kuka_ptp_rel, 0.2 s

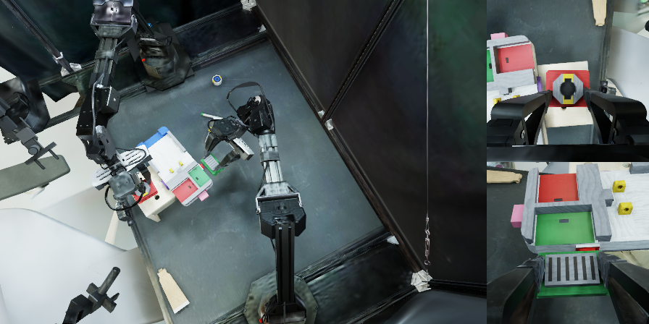R joints -21 42 -33 53 115 -115, -2 -12 170, -85 -25 -46, -26 96 -4, 43. L joints -29 17 -16 16 69 -40, -204 -2 206, 6 -43 -90, -99 -11 -1, 40. Camera -40 -298 1037, 13 27 -95, 90 -44 0

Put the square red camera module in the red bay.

R: GRIP(0.0)
L: PTP_REL {A1 1.18, A2 3.99, A3 -4.42, A4 0.36, A5 0.95, A6 -0.81}
L: GRIP(0.0)
